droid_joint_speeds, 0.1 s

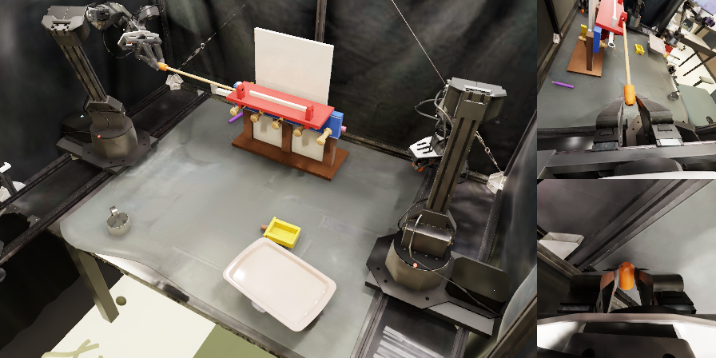R joints -84 13 29 15 40 125, 381 -386 24, 14 18 -97, -78 63 0, 18. L joints 117 -19 38 -47 112 103, 172 396 245, -20 -86 -47, -92 0 39, 17. Camera -682 -461 855, 64 36 -68, 49 -87 0

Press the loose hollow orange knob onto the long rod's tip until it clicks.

[-0.01, -0.11, -0.07, -0.05, 0.18, 0.05, 1.00, -0.01, -0.01, 0.01, 0.00, -0.01, -0.01, 1.00]
